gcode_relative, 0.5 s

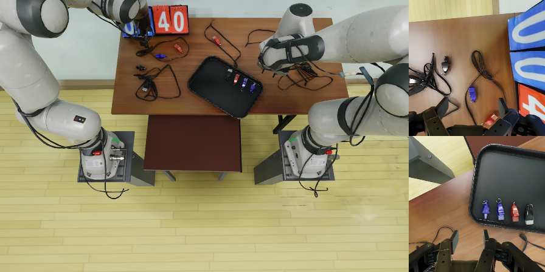R 313 -294 150, 1 1 -100, 42 91 1, 49. L 511 272 129, 5 0 -100, 100 -8 5, 89. Camera -275 14 1048, 30 -1 -95, -1 -100 1

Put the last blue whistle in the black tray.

T1 G91 G1 X0.0 Y0.0 Z0.0 A0.0 B0.0 C0.0 S48.1
T2 G91 G1 X-9.3 Y-33.7 Z-49.5 A0.1 B2.8 C8.5 S89.2
